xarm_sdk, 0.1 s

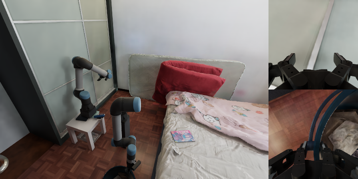R -420 -536 267, -8 3 -100, -93 34 9, 28. L 532 426 629, 11 82 -56, -94 -9 -32, 85. Camera -994 -804 1485, 81 32 -49, 37 -93 0
right.set_servo_cartesian([-419.9, -535.9, 266.6, 174.9, -0.1, -110.2])
right.set_gripper_position(278)
left.set_servo_cartesian([532.3, 425.6, 628.9, -150.5, 49.7, -61.2])
left.set_gripper_position(845)

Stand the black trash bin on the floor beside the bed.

right.set_servo_cartesian([-419.1, -535.8, 263.2, 175.1, 0.1, -110.2])
right.set_gripper_position(53)
left.set_servo_cartesian([532.3, 425.9, 628.9, -150.5, 49.7, -61.2])
left.set_gripper_position(850)
